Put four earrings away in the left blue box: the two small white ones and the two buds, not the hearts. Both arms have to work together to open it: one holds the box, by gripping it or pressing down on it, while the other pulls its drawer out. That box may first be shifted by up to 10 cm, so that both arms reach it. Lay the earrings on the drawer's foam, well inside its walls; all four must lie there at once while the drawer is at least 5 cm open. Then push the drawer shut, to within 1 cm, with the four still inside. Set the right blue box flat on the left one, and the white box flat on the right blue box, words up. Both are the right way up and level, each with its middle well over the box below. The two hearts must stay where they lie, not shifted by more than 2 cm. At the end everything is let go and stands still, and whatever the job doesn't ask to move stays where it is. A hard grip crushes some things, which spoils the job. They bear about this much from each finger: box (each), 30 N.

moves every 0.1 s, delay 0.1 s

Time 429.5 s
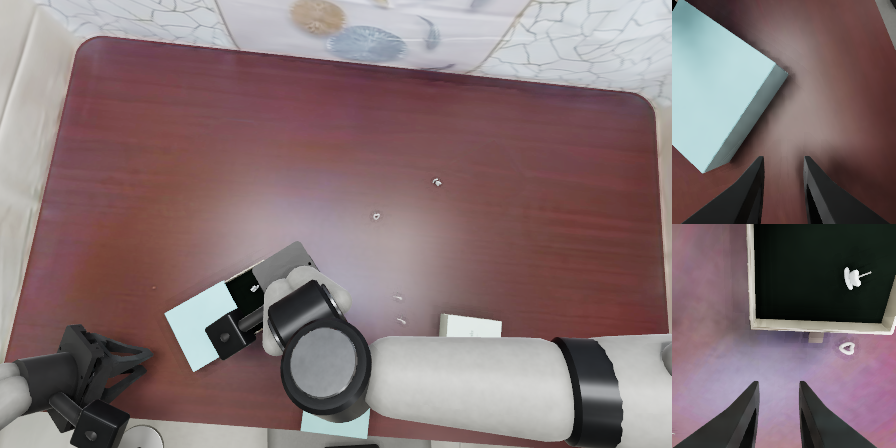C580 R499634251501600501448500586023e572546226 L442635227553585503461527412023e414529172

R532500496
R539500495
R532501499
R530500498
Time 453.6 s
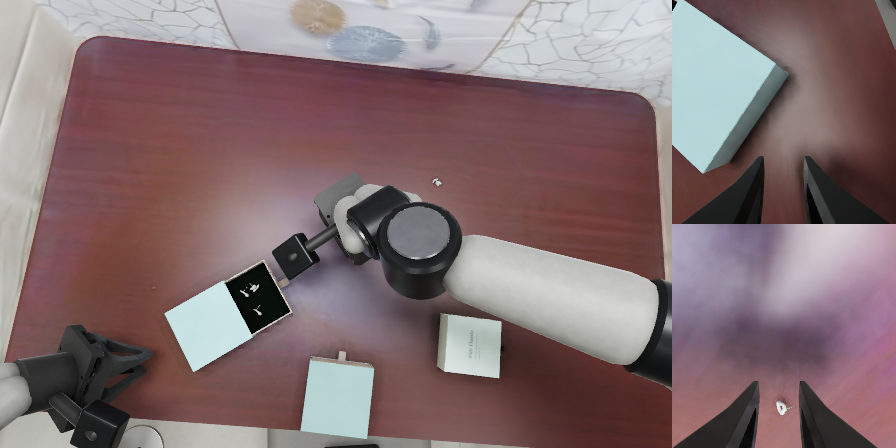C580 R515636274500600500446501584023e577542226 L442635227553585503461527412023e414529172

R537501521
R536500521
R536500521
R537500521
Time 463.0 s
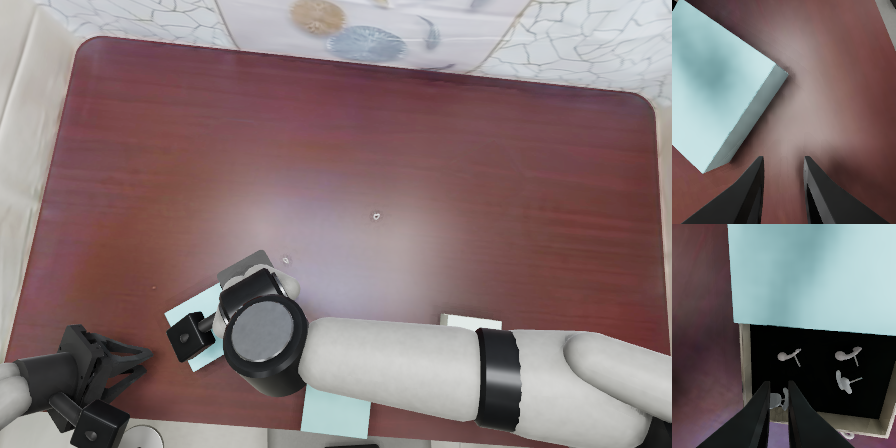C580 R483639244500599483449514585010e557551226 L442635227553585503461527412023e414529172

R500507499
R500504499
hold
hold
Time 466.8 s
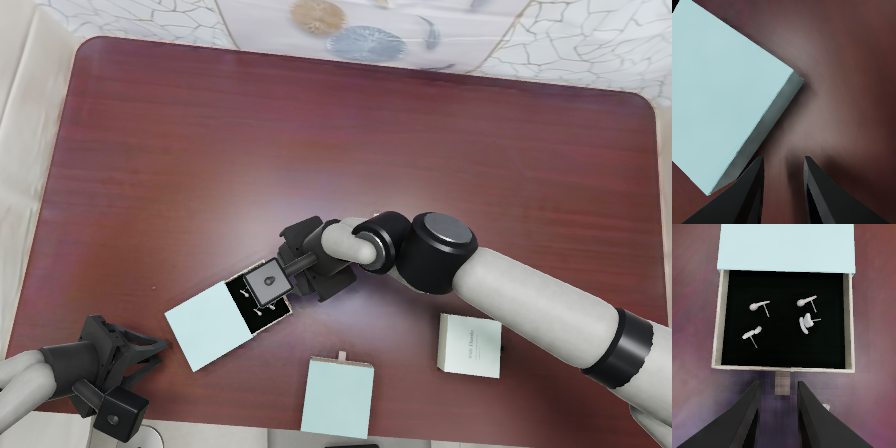C580 R488638253447578468448500585021e581562219 L446639230554584503461528412023e414534173

R500501503 L499503500
R500499503 L498502500
R500498503 L498502500
R500498504 L499502500
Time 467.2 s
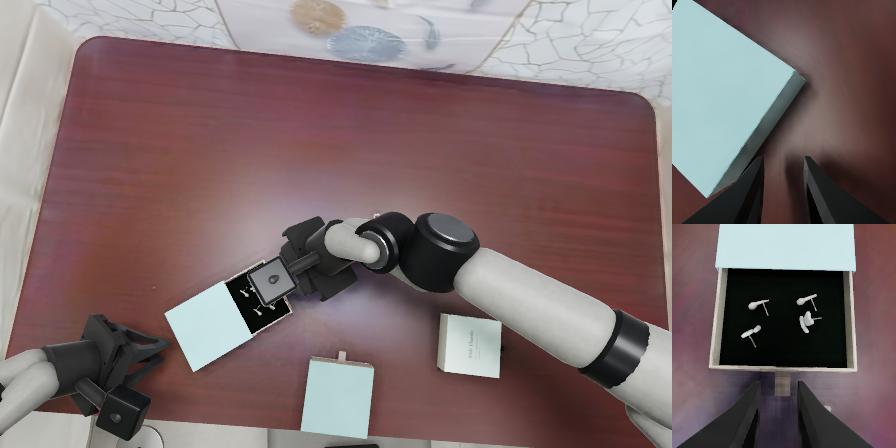C580 R488638253445577467449500586021e581563218 L446640230553585503461528412023e415535173

R500499503
hold
hold
hold
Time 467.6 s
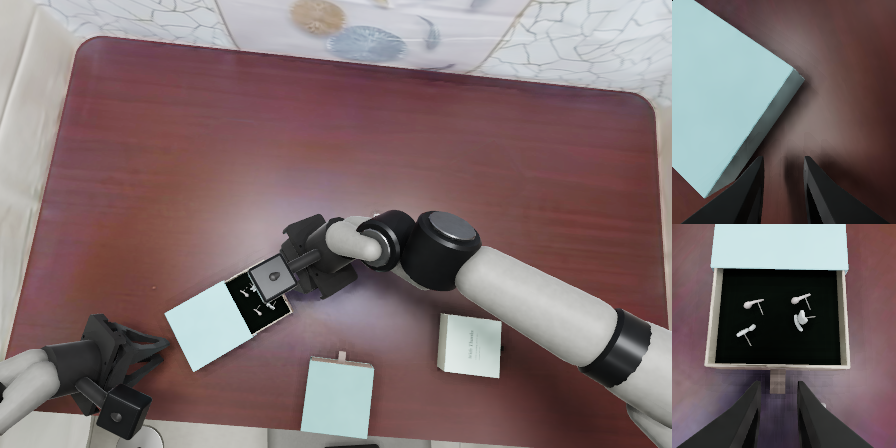C580 R488638254445577468449500586021e581563218 L446640230553585503461527412023e415535173

R499506499500500500511 L503501501
R498511498500500500511 L507502502
R498513497500500499507 L509502503
R491506495 L507501501
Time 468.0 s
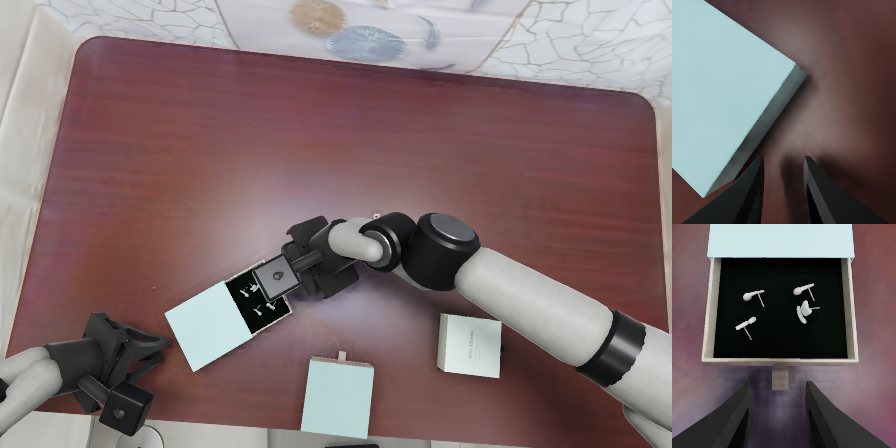C580 R489642253445577468450501587031e580564218 L446641230552585503462527412023e415535173

R486501494 L506499501
R484500492 L504499500
R485502490 L503499500
R485502489 L503499500
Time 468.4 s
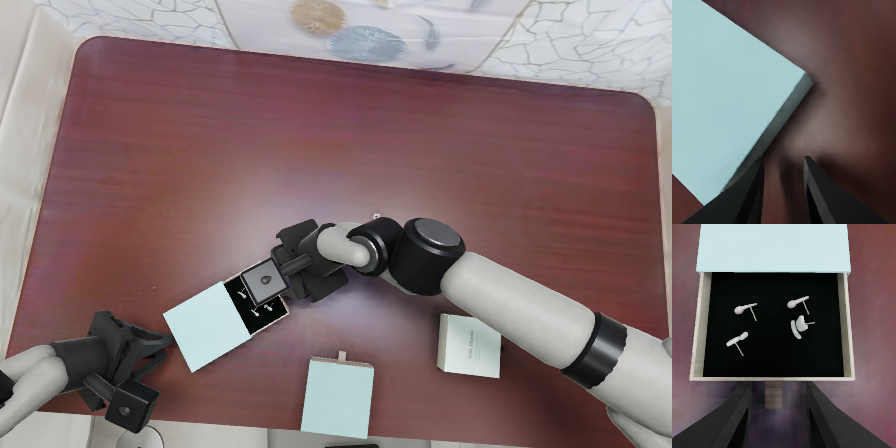C580 R484642252444577469451500587031e578565218 L447641231552585503462527412023e415536173

R486501490 L503499500
R485500491 L503499500
R485500491 L503499500
R485500490
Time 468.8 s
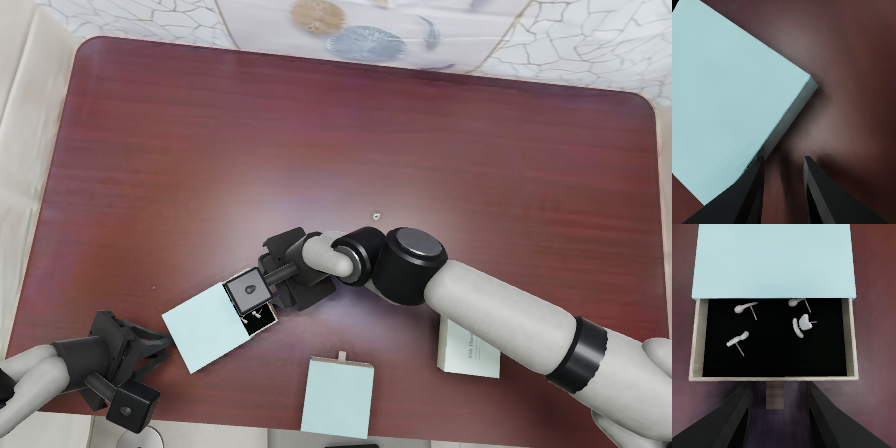C580 R480642249444577468451500587031e576566218 L447641231553585503461527412023e415536173

R487500491
R489500492
R490500493
R490500493
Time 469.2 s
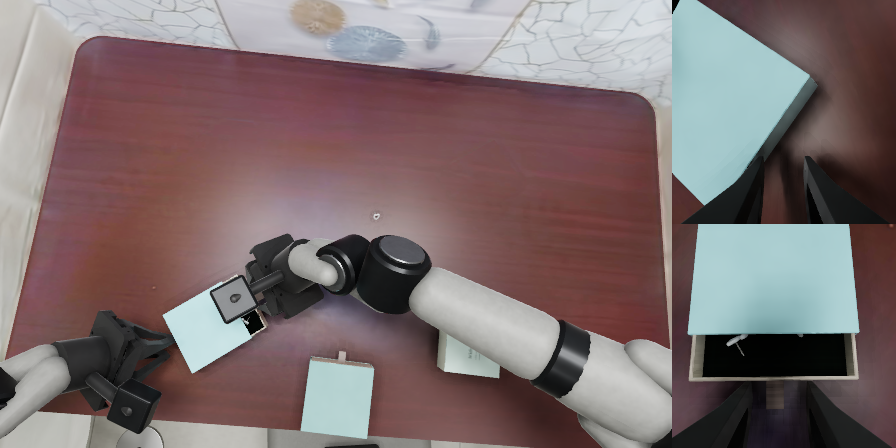C580 R476642247444577468451500587031e574567218 L447641231553585503461527412023e415536173

R490500493 L500500500
R492500494
R493500495 L501500500
R494501495
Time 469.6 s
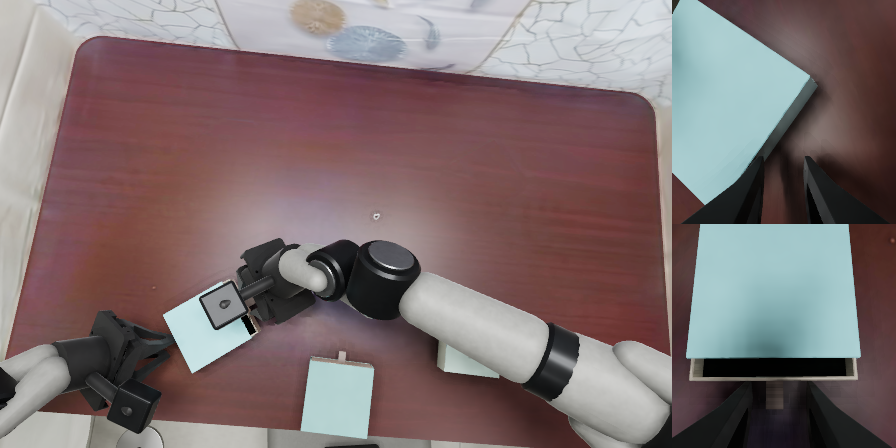C580 R474642246444577468450500587031e572568218 L447641231553585503462527412023e415536173

R494501494
R493501494
R495501495
R496501496
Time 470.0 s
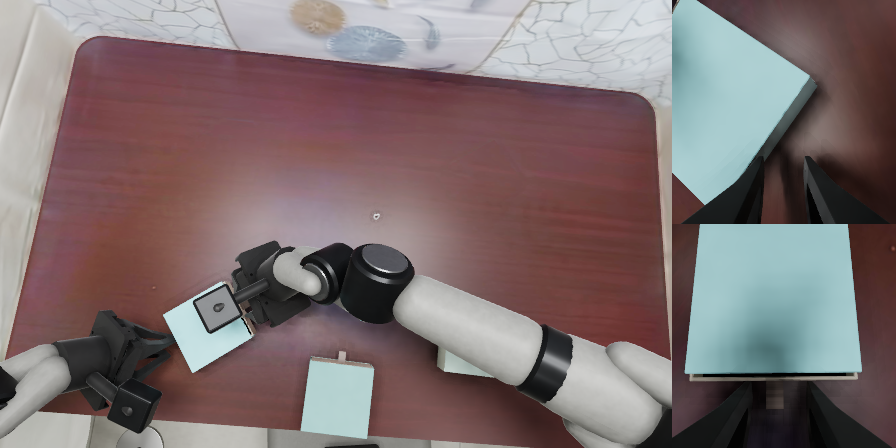C580 R472642245444576468450500587031e572568218 L447641231553585503461527412023e415536173

R499501497
R501501499 L499500500
R502501499 L498500499
R503501500 L497500498
R504501501 L495500498
R506501501 L494500498
R505500501 L495499498
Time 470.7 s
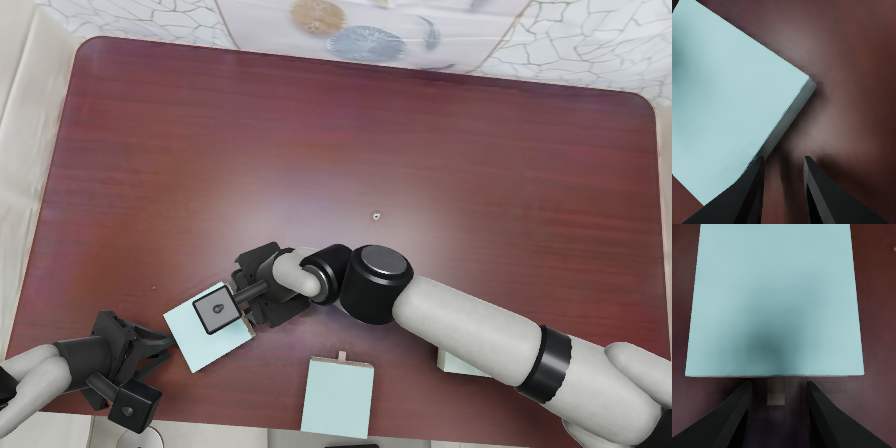C580 R473642245444577468450500587031e572568217 L448641231553585503461527412023e415536173

R505500501 L494499499
R504499501 L492500498
R503499501 L493500499
R501498501 L495500499
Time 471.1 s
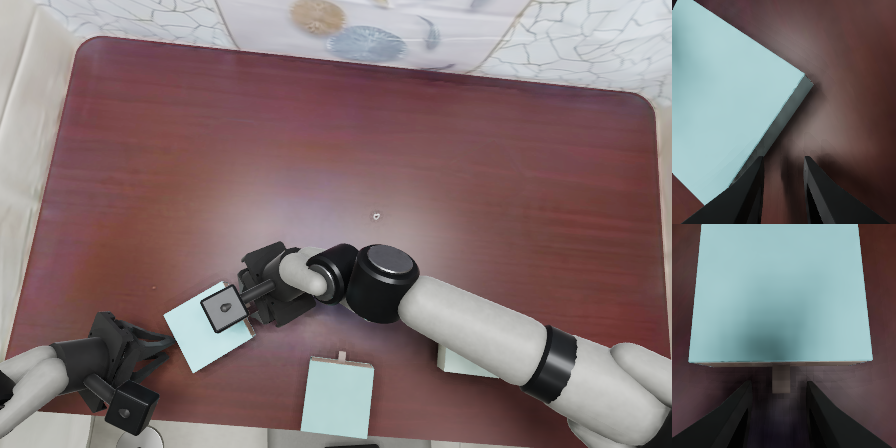C580 R475643245445577468451500587031e573568217 L447641230553585503461527412023e415536173

R500497501 L496499499
R500497501 L496499499
R500498501 L497499499
R499498500 L498500499
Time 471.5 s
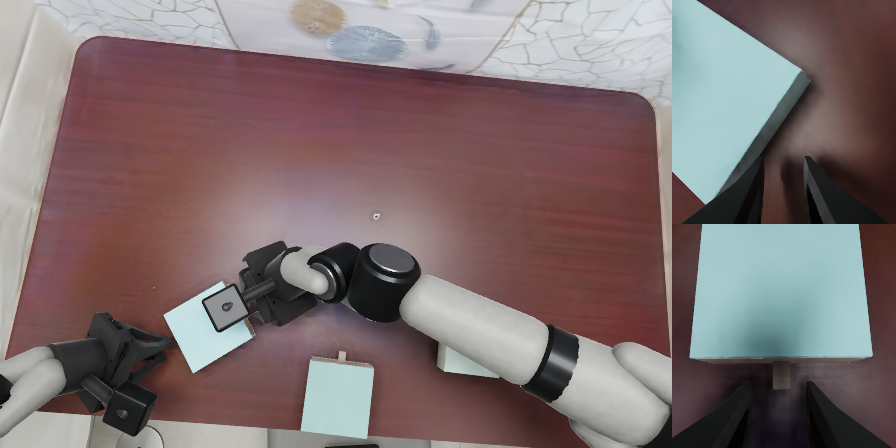C580 R475643246445577468450500587031e573568217 L446641230553585503461527412023e415536173

L498500500
hold
hold
hold
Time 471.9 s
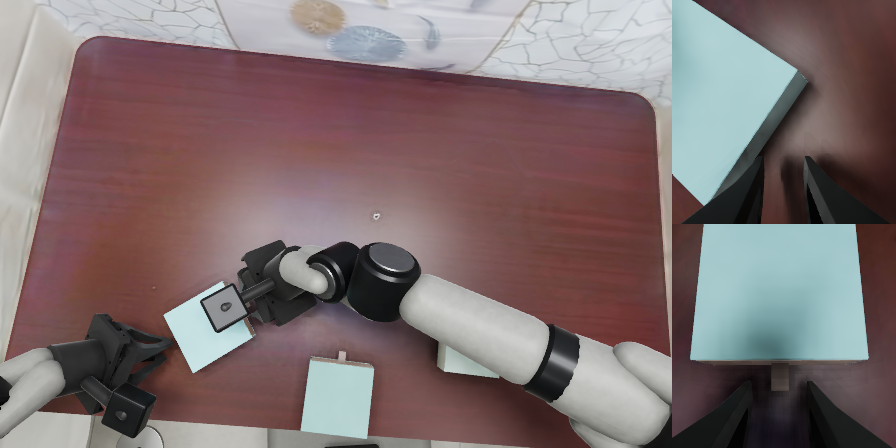C580 R474642245445577468450500587031e573567218 L446641230553585503461527412023e415535173

R501488499500502500505 L499491500501501499477
R502475499500505499505 L499482500501502499477
R510472495500508499500 L504476499501503499489
R519480488500510498500 L512474499501504497500
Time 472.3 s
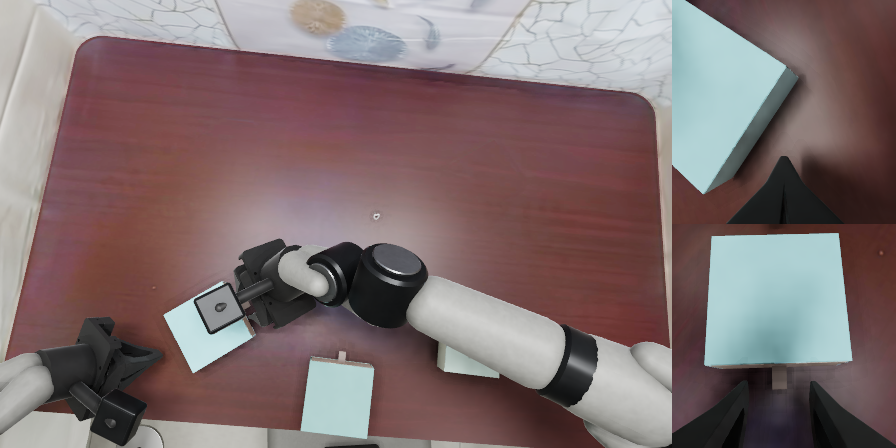C580 R474633245443577472455499589035e578565217 L445637228553585502459527413000e414532172

R523495486500508497500 L513482499501503497500
R520503489500506497500 L509492500501502498500
R515504491500505498500 L509496499
R513502490499505499500 L510496499501502499500
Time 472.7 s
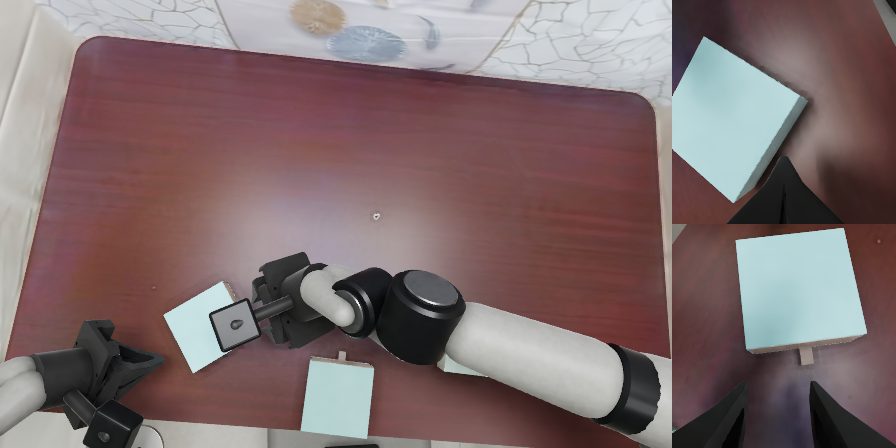C580 R482631242442579477463500593035e586563215 L449633228555583501457530415000e414528172

R514503489499505499500 L511496498
R515504489500505499500 L509497499501502499500
R513505488499504498500 L507497500
R512505489499504498500 L509498500501502499500
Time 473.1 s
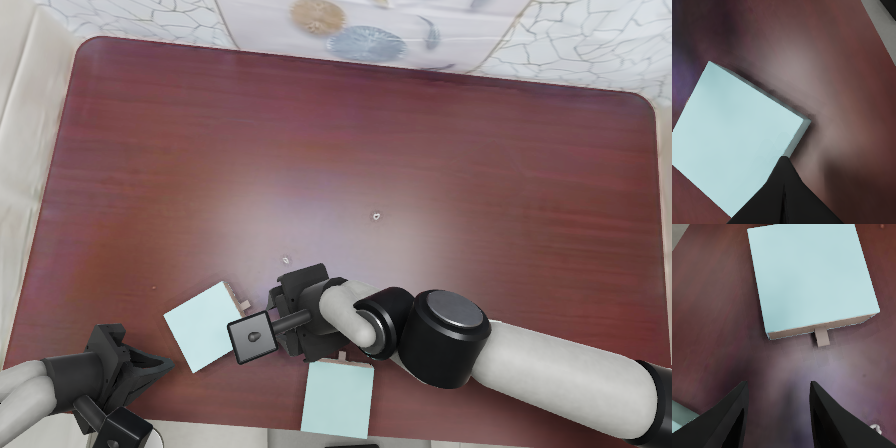C580 R487631238442579481468500595035e591562213 L452632226557582500456530416000e414528172

R512503489500505499500 L513499498
R513503487499505499500 L513499498501502499500
R515505487498505499500 L513499498501502498500
R514504489499504499500 L512499499
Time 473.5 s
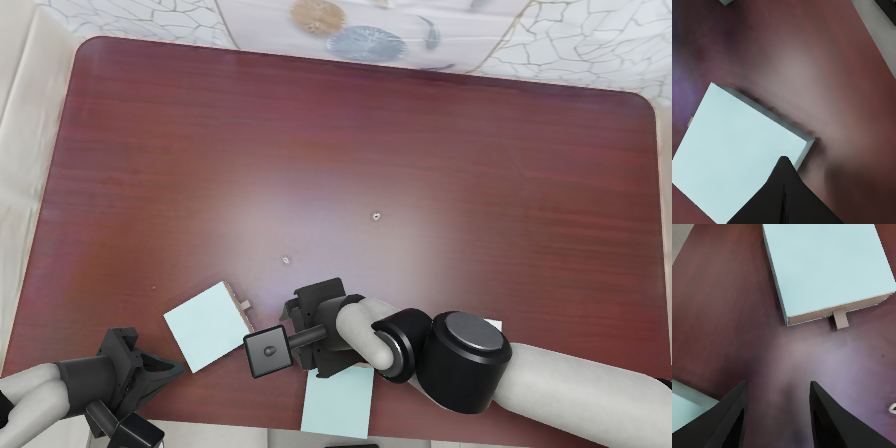C580 R491631235442580484473500596035e596561210 L456632225558582499454532417000e414528172

R514504488499504498500 L513500497501502499500
R514504487499505498500 L514500497
R509503490500504499500 L509500500501501499500
R510504490499503499500 L510500499500502499500
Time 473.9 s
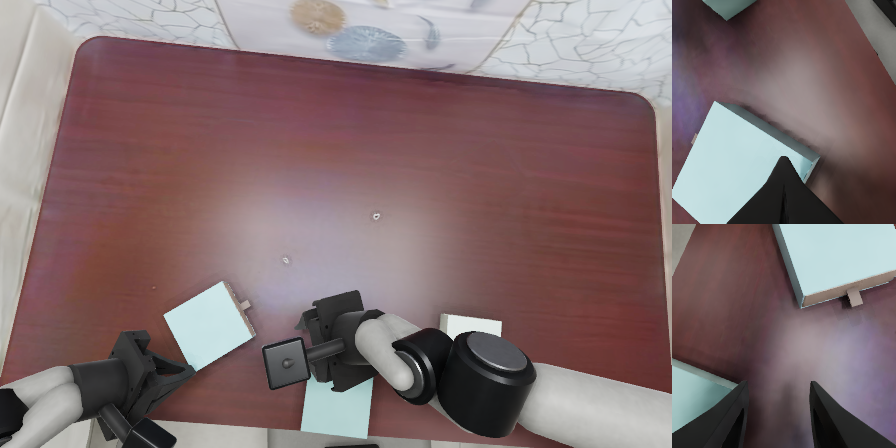C580 R496631232442580487478500598035e600560208 L460632224558581499452533418000e414528172

R511503489499504499500 L511500498501502499500
R514503488499505499500 L514500498501502498500
R514504487499505499500 L514500497
R515504488499505498500 L514501497501502499500
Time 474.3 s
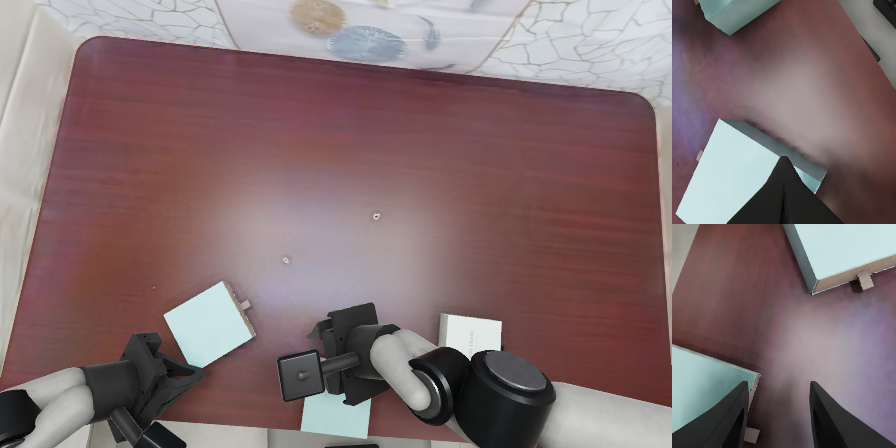C580 R500631230442581491483499599035e604560205 L463632223559580498451534420000e414529172

R514504487499504498500 L515501496
R514504487499504499500 L515501496500502498500
R510503490499503499500 L511500498
R510503490499504499500 L511501497
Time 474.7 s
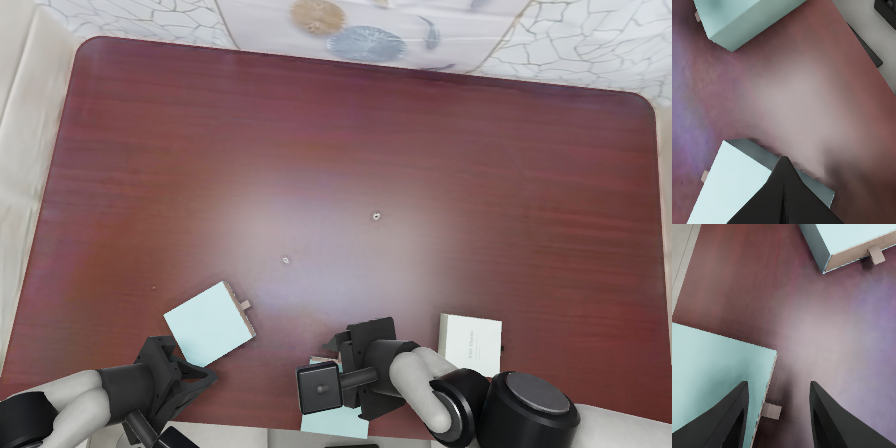C580 R505631226443582493488500599035e608558202 L467632222560580497450535421000e414530172

R511502489499504499500 L513500496501502499500
R514504486499504499500 L515501495501503498500
R515505487499505498500 L514501496
R514503487499505499500 L515501497500501498500
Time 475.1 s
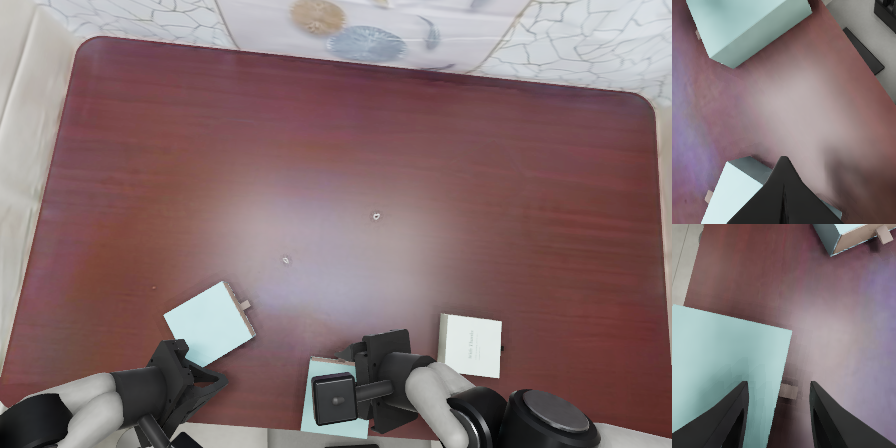C580 R509631223443582497493499600035e611556198 L471632221561579496447537423000e414531172

R513502487499505499500 L515500496500502498500
R514503487499504499500 L515501496
R509502490499503499500e504491498 L511501497
R509502490499503499500e504490499 L512501497500502499500
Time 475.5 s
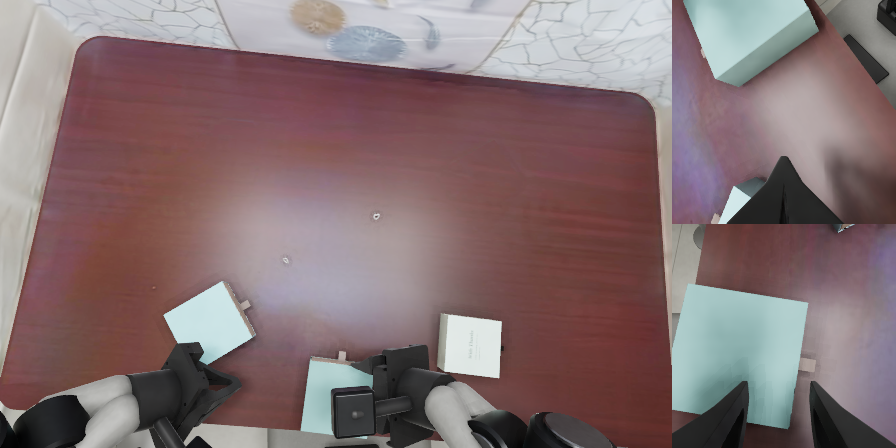C580 R514632219444583499499501600035e614554195 L475632220563578495447538424000e415532172

R510501492500504499500 L512501496
R514501493501505499500 L516501495501502498500
R512501488500504499500 L515501495500502498500
R511501488499504500500 L514501496500502499500
